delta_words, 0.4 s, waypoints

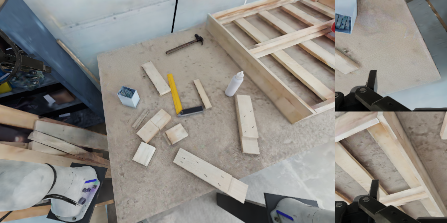R 571 290 201, 9 87 49, -99 2 14, 88. L -485 299 352, 7 88 48, -99 0 13, 88. Camera 684, -6 88 48, 100 7 0

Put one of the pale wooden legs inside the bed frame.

R left 22 down 34 away 12 tipnear 3 tipleft 1
